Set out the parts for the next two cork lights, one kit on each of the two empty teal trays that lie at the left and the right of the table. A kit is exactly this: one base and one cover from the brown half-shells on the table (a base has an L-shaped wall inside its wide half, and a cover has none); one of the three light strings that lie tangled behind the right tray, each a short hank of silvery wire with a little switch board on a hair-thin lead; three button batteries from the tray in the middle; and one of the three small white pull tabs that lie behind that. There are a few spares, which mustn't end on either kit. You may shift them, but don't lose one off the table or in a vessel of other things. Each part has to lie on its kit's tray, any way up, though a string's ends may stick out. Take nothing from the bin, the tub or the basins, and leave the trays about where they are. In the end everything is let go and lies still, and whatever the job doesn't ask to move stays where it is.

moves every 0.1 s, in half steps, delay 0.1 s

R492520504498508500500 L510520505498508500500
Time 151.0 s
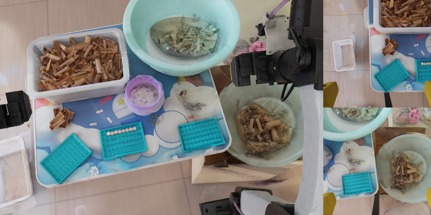C567 R555639334492589545599502514094 L417641305490589545598501521095

R484540505496518500500 L519542511494518500500
R475558509494532500500 L527560516490532499500
R477560511496544500500 L533558522492542500500
R483552515500552498500 L534554528494548500500
R489548517500558498500 L534556530492552500500
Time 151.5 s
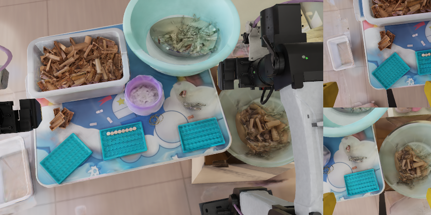C567 R549650334496592539600503503094 L420650305496592538600501508095

R491544517500560500476 L536558530492554500476
R491548517498562500476 L534558528490556501476
R489556517496562500463 L537558526492556502462
R489558515494560500475 L535556524490556501475
R489556513496560500463 L535556522490556501462
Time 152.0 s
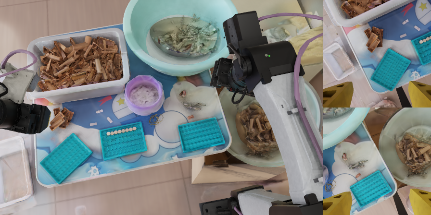C567 R545660336507594534596502473053 L425662310506595530597501477054

R491554512496560500476 L535556522490554503475
R489554509496560502487 L537558520490554503486
R489556509496560502500 L535558518490554503500
R490556507494558502500 L533558518490554505500
R488558505494558500500 L531558516490554507500
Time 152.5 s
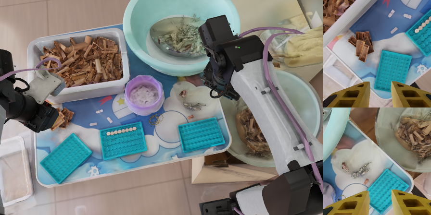C567 R542671338514596526582503443023 L430672314511598519585501448023

R488558505494556502500 L531560514489554509500
R488558503494556502500 L527560512489554509500
R488558503494556502500 L525562512489552511500
R486560501494556502500 L525564512489552513500
R482564499494554504500 L527566512489552513500
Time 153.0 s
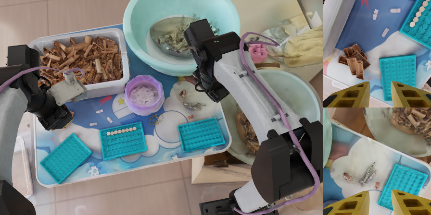C567 R539681339518597516560502420023 L435683318510599510564501423023

R480564499494554506500 L527566512489552513500
R478566497494554506500 L525570512491552515500
R478568497494552508500 L525570510491550515500
R484552493494540504500 L518550505493538512500
R487546491494534504500 L514544505495532510500
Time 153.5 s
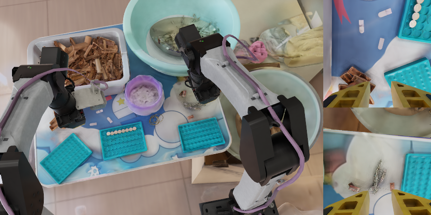C567 R534693341517598509532503405023 L441695322504600503538501407023

R488542491494530502500 L512540503496528508500
R489542489494526502500 L512542499494526508500
R491542487492522502500 L514542497492522508500
R495538486492518500500 L510536495494518506500
R495532486492514498500 L508530494494514504500
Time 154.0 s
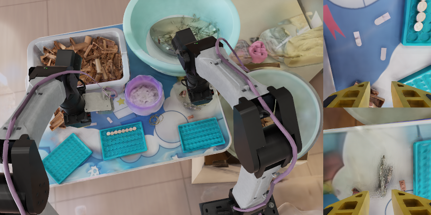C567 R532699342515599507516505401023 L443701325500600503523503403023

R497530484492510498500 L508528492494512504500
R499530482490506497500 L508530492494508504500
R501532482490504495500 L509532490492506502500
R501532482490502495500 L507530488492504502500
R503526482490502495500 L505524488492504502500
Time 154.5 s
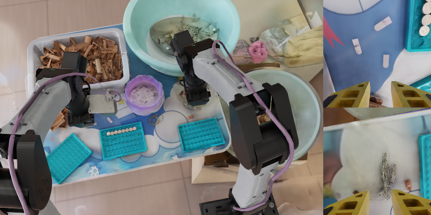C567 R531703342513599507511505401023 L444705326498600503519504402023

R503520480490502495500 L505518486492504502500
R505514480490500495500 L505514486492502502500
R505514480490500495500 L503512484492502500500
R505514478490500493500 L503512484492502500500
R505514478490500493500 L503512484492502500500
R507512480490500493500 L503512486492502500500
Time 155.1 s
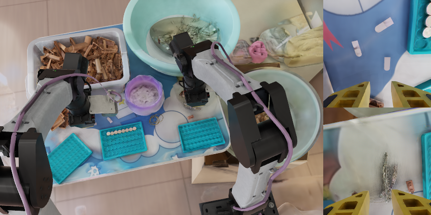C567 R530704342513599506511505401023 L444706326498600503518504402023

R507508484492500496500 L503508488494502500500
R509502490494500496500 L503504490
R506500494 L502500492
R504498496 L502498494
L500498496
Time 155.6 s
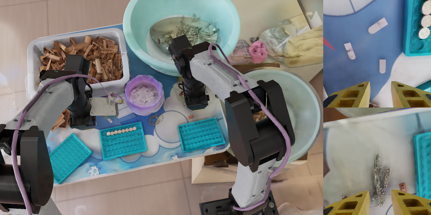C567 R531706340515599502511501401023 L444708325498600501518501402023

R502498502
R502498504
R502498504
R502498504
R500498504
R500498504
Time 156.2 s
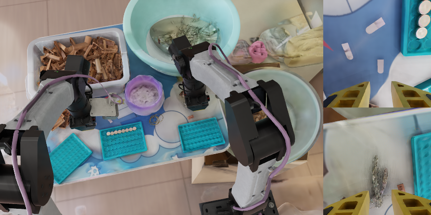C567 R531706339516599502511500401023 L444708324498600500517500402023

R500498504
hold
R500504506506500502494 L504512502500502500500
R502512506510500503494 L506526500500504500500
R504518508514500503500 L506536502
R504518508516500503500 L506542506
R499514514518500503500 L503532510
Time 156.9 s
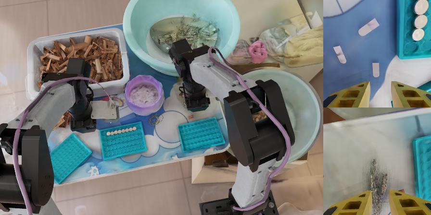C567 R532709339517599503511501401017 L445711323498600499516499401023

R497510518516500505500 L503522514
R495504518514500505500 L503510514
R495496516512500505500 L503508512
R497494510510500505500 L503508510
R498494506508500502500 L503508510
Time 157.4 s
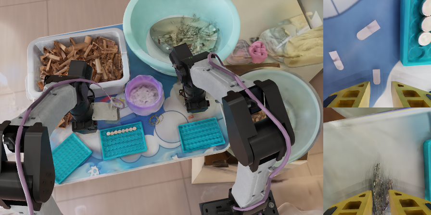C567 R532712340516598507511505401017 L445713324498600499516500401023

R500494504506500502500 L502508508
R498490506506500502500 L502508506
R498490504506500502500 L500508504
R500496504 L500510502
R500504502 L500512500
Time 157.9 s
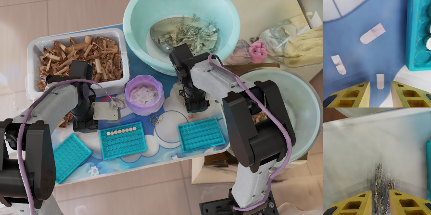C567 R532712340515598509511507401017 L445714325498600500516501401023

R500512502 L500510498
R500516502 L500506498
R500512502 L500506498
R500510500 L500506498
R500510500 L500506498
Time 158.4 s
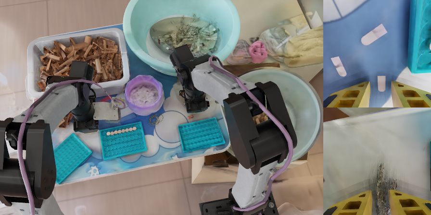C567 R531713341514598511511509401017 L445715325498600500516501401023

R502508498 L500506498
R502508498 L500506496
R502508498 L500506496
R500508498 L500504496
R500508498 L500504494
R502508498 L500504496
R502508498 L500504496
R500506498 L500504496
R500504498 L500504496
